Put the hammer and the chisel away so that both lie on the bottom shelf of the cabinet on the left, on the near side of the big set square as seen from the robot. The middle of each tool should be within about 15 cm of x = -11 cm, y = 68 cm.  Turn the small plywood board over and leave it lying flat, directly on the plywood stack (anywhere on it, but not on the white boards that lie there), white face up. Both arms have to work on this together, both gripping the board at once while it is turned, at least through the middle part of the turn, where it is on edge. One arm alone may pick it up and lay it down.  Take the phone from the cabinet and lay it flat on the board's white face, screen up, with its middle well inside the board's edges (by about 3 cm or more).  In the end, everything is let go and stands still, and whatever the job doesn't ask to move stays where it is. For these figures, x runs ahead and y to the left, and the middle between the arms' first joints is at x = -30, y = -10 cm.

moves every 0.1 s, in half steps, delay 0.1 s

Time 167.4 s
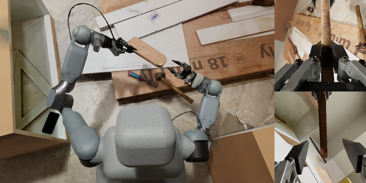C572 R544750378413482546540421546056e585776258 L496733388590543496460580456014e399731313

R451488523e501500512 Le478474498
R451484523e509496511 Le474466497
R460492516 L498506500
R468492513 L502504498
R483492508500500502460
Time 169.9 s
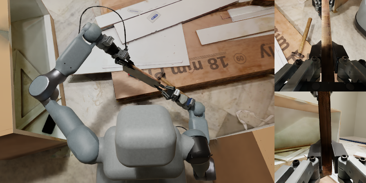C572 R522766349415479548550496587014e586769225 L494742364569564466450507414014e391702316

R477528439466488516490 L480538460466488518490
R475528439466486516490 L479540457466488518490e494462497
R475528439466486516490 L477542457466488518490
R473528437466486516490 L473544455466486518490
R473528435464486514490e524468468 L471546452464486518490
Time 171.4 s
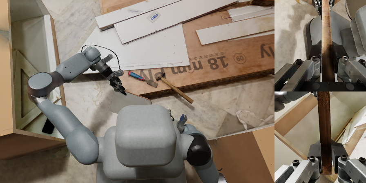C572 R507784310409485538515574566014e595753205 L481767334564545437483429432014e389692315

R490506481490494503490 L482520480487496505490e504486502
R492504483492496503490 L484518484489496505490e507480507
R492502485494498503490 L483516486491496505490
R492504485492498503490 L483516486494496503490
R491504487492496503490 L483516486492496503490
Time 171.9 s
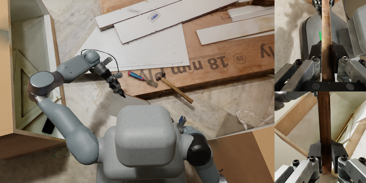C572 R506786306408486536512578561014e595751204 L479770330564542436486424437014e390691316

R493502487494496503490 L485514486492496503490e506486505
R495500491 L487510490496498504490e507482507
R496498496 L491506495
R498498498 L490506497
L490506497
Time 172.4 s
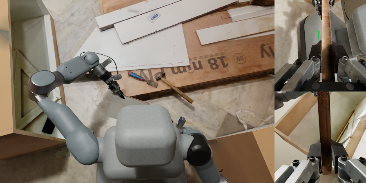C572 R505786304407487535511581558014e596751204 L478772329565540435488421439014e391689316

R498496498 L490506497
R498496498 L490506497
L492504499
L494504499
L496504500
L496502502
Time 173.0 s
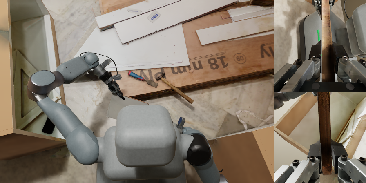C572 R505786304407486535510581558014e596751204 L478772328564540435488421440014e390689316

L496502502
L498502502
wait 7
L498502502500500500539
L498502502500500500539
R505506493 L500496504498496496533
R510514485 L502492502499494494514
R523524476496502498490 L497494510501494494500e498490498
R529530471494502497490 L498496516505496493500e502488502
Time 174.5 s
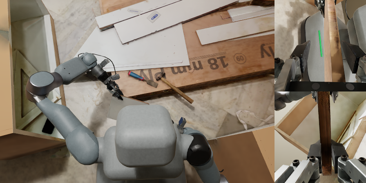C572 R507786303407485535509580559014e596750203 L476772330567539437489421439051e389689315

R529534477493504495490e519478492 L499508530514500498500
R524534487491506495490e519480494 L503518541524502501500
R515534496489506493490 L508524553532504502500
R506534503487508492490 L509526561536506500500
R507532509487508494490 L509528563538506500500
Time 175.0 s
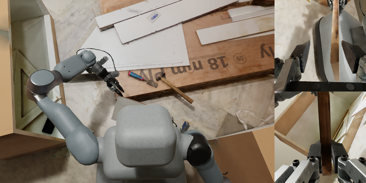C572 R512793300409491540515583553014e599746201 L475777339567551445489435425051e391687316

R507526511486508496490 L509528563540504503500
R507530511486508496490 L511530562538504502500
R507532509486510496490 L514528558536506502500
R507534511486510498490 L514532556536506502500
R507536509484508500490 L514534556536506502500
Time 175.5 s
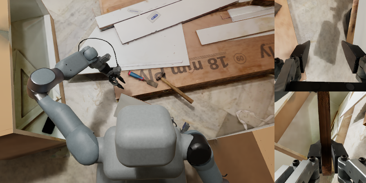C572 R514799303412498547521588543014e597745199 L476787356563569465488464407051e392686317

R509536511484508500490 L514536554534506502500
R509536513486508502490 L516536552534506502500
R507538513485508504490 L517540548532508502500
R507540513485508504490 L519542544530508501500
R505540511485506506490 L519546546530508501500e507532509
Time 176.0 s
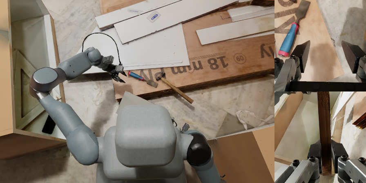C572 R517806307415502553521593530014e594748199 L478798372559579486483495401051e394688319

R507542513483506506490 L517546546528508499500e505538507
R507544513483506508490 L523546545527510497500
R505544513485508510490 L521550545527510497500
R505546513485508512490 L522554541523512497500
R505548513483506512490 L520558534521514496500
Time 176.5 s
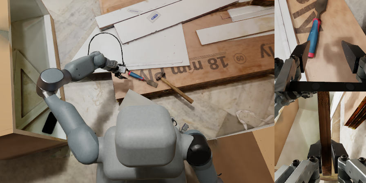C572 R519815312419502559515597517014e591752202 L482810384559581503475521405051e397695322

R501532506489504507490 L514536522512508497500
R501528506491504507490 L511532513506508497500
R501530506489504511490e502514518 L514534520509512495500
R501534506487504509490e507514523 L516540518509512495500e523546509
R498526498492500503490 L509524511504506498500e512532503
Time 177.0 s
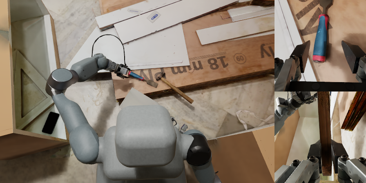C572 R521821315422501563507600507014e589757206 L485820390562578506467533412051e403704326

R498522498494500503490 L511516509502504496500
R498520502493500505490 L515516508504508496500
R498520502493502505490 L511522505502508498500
R496518500493500505490 L510516503500506498500
R496516500494500503490e515502514 L508514503502504498500
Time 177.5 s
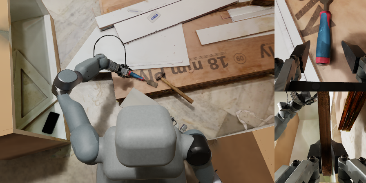C572 R522825316423501564503600502014e589759208 L486825393564577505462537415051e407710327

R498514502496500504490e518502516 L508514503502504498500
R496516498496500502490 L510512501500506496500
R496516498494500503490 L510514501500506498500
R496512498 L506510503
R494510495 L506502499e498514496
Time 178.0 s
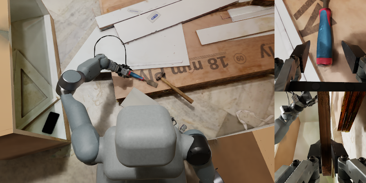C572 R522827317424500565500600499014e591759210 L487829394565576504460539417051e410713328

R494508495 L504498496e494510495
R494506495 L506498497
R496504498 L509500495
R496502498 L509500495
L506500497
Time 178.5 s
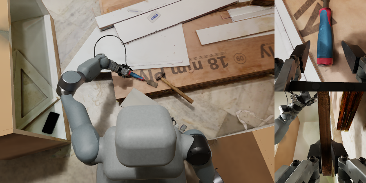C572 R522828317424501565499600498014e590760211 L487829394565576504459539417051e410715327

L504500498
hold
hold
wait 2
L512514499
L524528501
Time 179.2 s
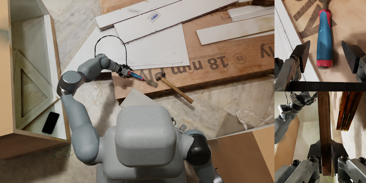C572 R522828317424501564500600498014e590760211 L488829394565576503459538417051e411716328

L536540500
L534544504
L530538503e528540497
L524532505e521538494
L515520506
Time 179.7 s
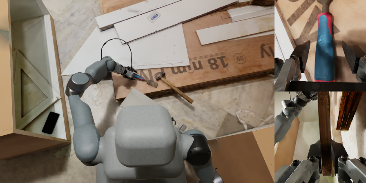C572 R522828317424501564500600498014e590760211 L497838394565576503459538417051e419723329

L508514503
L500506502502498500460
L500502502502498500460
L500500500500500500460
L500500500500502500472
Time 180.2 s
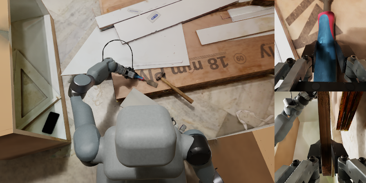C572 R522828317424501564500600498014e590760211 L498841394565576504460539417029e420726328

L500486502500500498472
L498472502500500498472
L497450512503494494490
L498434520507490491490e445478484
L489432527510484485490e435486472
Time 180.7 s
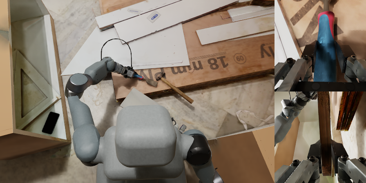C572 R522828317424501564500600498014e590760211 L496836395566575506463540416029e416723327

L488434533512478479490
L482442536515476478490
L480448536517476478490
L490468521510486487490
L502486504503496494490
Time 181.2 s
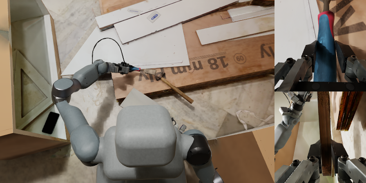C572 R522828317424501564500600498014e590760211 L490823404573562528486553417029e402721320

L510492499
L508494503
L506492503
L506492505
L504492502
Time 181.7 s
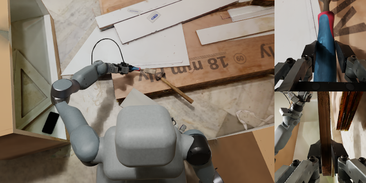C572 R522828317424501564500600498014e590760211 L491822404574561529488554417029e401721319

L502494502
L502496502
hold
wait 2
L483500504503492492490
L469502505504484484490
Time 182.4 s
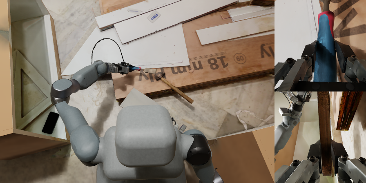C572 R522828317424501564500600498014e590760211 L491821405574560530489555417030e400722318

L452512499506478479490
L450512496509478475490
Re517496508 L448512494511476475490
Re521496510 L444512498513474477490
L442510495514474479490e480548445
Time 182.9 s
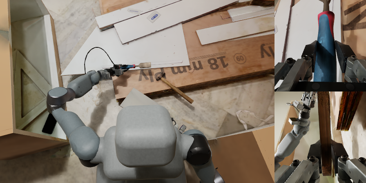C572 R521828316424501564499600497014e591759211 L479821407577540551518562424030e394729309

R504500504 L442512493516474482490e486552446
L440508495518472482490
L440510493520474486490
L439510491521474490490
L437510491521472492490
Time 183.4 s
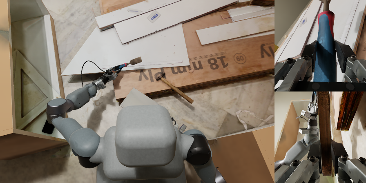C572 R521828317424501564499600498014e593759212 L464821407566517573545569444030e391739298

Re515496508 L437510489521472494490e507546457
Re517496508 L439508487523472497490e513548457
L433508486522468499490
L433508484520468502490
L436508481517468506490
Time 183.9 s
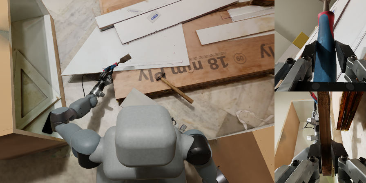C572 R522828317423501564499600498014e594759213 L447820406544497590559576474030e393749289

L434506480517468508490
R496500502 L436506477513468508490
R495502506 L436506475511468509490
R484502520502498500490 L437504473511466509490
R474504531 L439504473509466509490e512526467
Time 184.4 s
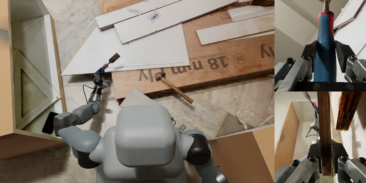C572 R521829318423501564500600498014e594759214 L429820401516485598557582503030e396755283

R461506542500496500490 L439504471505466511490e508524465
R456508547e493526542 L435502468505466511490
R452506553502496500490e491530547 L439500467503466508490
R452506553502494500490 L444502465501466506490
R452510553500494500490 L444500463501466506490
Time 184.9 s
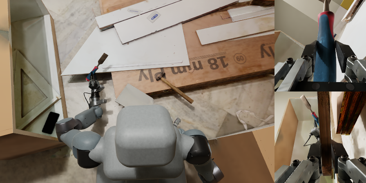C572 R511831329421501562500600498014e591766223 L412820395486481597545586524030e398760277

R454508553 L446502464500466504490e516524462
R454508553500496500490 L446502462498466504490e519526456
R452508551500494500490e483524558 L442502459498464502490
R454508553e487522563 L442500459500462500490
R454510553500496500490 L446500460500464500490
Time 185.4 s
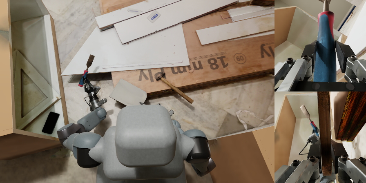C572 R499833342419502559500600498014e585773235 L396820385456480588533587536030e402765269

R454512551500494502490 L448502458500466500490e532528467
R456514549 L444502457498464500490e538530464
R467520539500496500490 L439508453498462496490
R475526525e490508553 L439502453500462496490
R488528513e499504544 L445502453500464496490
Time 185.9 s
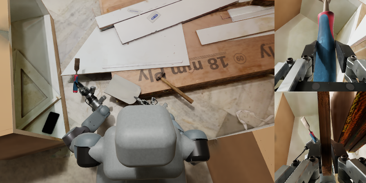C572 R489837353417501556500600498014e579777248 L381820375429482568521587545030e410770264

R496528504 L449502454501464494490e550526484
R502522500 L447504454503464494490e556528484
R500512502 L442508445503462492490
R498500502502500500527 L440504447503462494490
R498500502502500500527e511496511 L445502453505464493490e545514513
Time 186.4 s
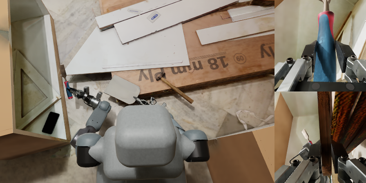C572 R488842354417501555500600498015e579778254 L367822363410486541511584553030e420775263

R502502498500500500522e517496510 L449502456507464493490e551514516
R509510491498498498506 L446508448507462491490
R509512491 L467502468502478496490
R518508486 L473500475505482494490
R524508481 L473502471505480494490
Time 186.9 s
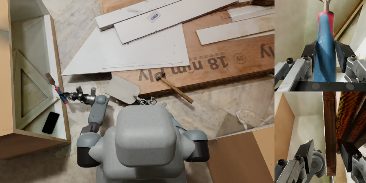C572 R489840354417500555499600499039e581777255 L356823353401491514501581559030e428777268

R529510479 L469498472505478494490
R515508488 L482498484502488498490
R517506488 L485498486502492498490
R522506484 L485500486502490498490
R524508485e525492495 L485498488502490498490e519502512
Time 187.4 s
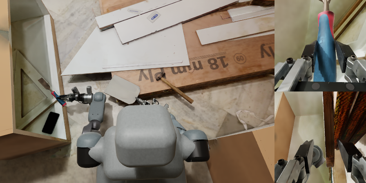C572 R493841351416500555499600498039e584776253 L350824347400495500496579562030e432777271

R519508488e520492498 L489496493502492498490
R514508485 L489502489502494498490
R514506487 L489500491502494498490
R516508486 L489498491502494498490
R515508488 L489496493500494500490e515500510
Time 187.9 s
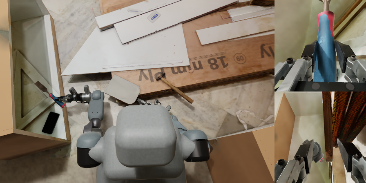C572 R497841349417500555499600498039e587775252 L347824344400498492494577563030e434777273

R511506491 L494496497e515500508
R505506494
R502506496
R504508496 L500498504
R504508496 L500498504
R504508496 L500498504
R504508498 L500498502
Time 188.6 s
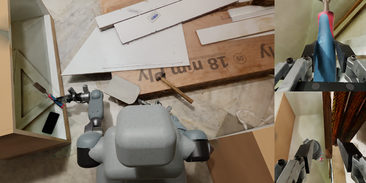C572 R498841347416500555499600498039e588774252 L346824343401498490492577563030e436777275

R502506498
R502504500
hold
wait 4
L486502484506490497490
L471504471511480493490
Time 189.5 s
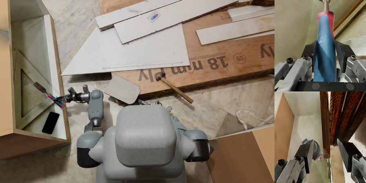C572 R499842347417501555500600498039e588774251 L346824343401499489492577564030e436777275

L457504455513470489490
L452508448515466488490
L450508444518464486490
L450510444520464486490e494484540
L452510444522466486490e490484537
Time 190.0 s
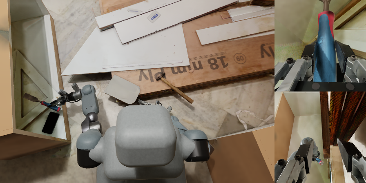C572 R499842347417501555500600498039e588774251 L335825331407511465482569570029e433774282

L454516444522466484490
L454514444522468486490
L452510446524470487490
L456516447526470485490
L454512446526470485490e478482520
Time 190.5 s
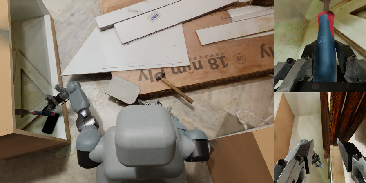C572 R499842347417501555500600498039e588774252 L323829317423531445470558576030e427770289

L452510448528472487490e480484518
L458516447530472485490
L456516445530474485490
L454512448530476487490
L454512446532476487490
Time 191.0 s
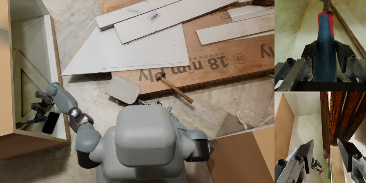C572 R499842347417501555500600498039e588774252 L311832304442554440458544580029e419766291

L455514449534478486490e467482504
L455514449532480487490e467482504
L461520451532480487490
L470532462525484491490
L477540471519488492490
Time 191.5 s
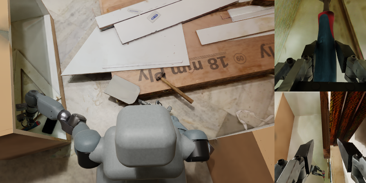C572 R499842347417501555500600498039e588774252 L299836291459575449448527581029e410762289

L496556485511494493490
L501556492
L508550499
L508538501
L502520502
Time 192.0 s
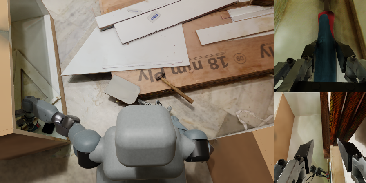C572 R499842347417501555500600498039e588774252 L297847288463580452446523581029e404759287

L502512502
L502508502500500500524
L504506502500500500524
L504494504502500498521
L506484505502500498507
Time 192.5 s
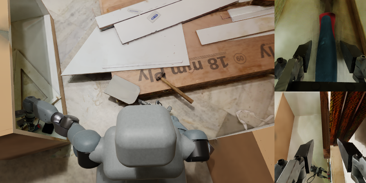C572 R499842347417501555500600498039e588774252 L297848288463579452446524581048e403758287

L504456502
L504432502
L500450504
L498484504
L507510505
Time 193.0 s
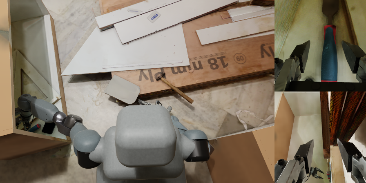C572 R499842347417501555500600498039e588774252 L296836288462579452446523581052e406761288

L509512505
L507510505
L507510505
L506506503
L504504502
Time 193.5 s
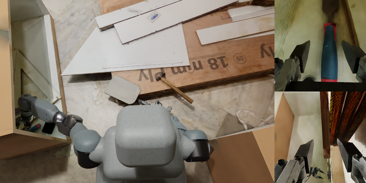C572 R499842347417501555500600498039e588774252 L297837288463580452446523581052e406761288

hold
hold
hold
L511500505506492501540
L525502513514484500540
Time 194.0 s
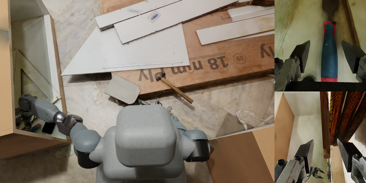C572 R499842347417501555500600498039e588774252 L298837289464580452445523580057e407761289

L538502518520476500539
L542500521522472500521
L546500523522472499509
L546498523522472499500e529490544
L548498524520470498500e533486550
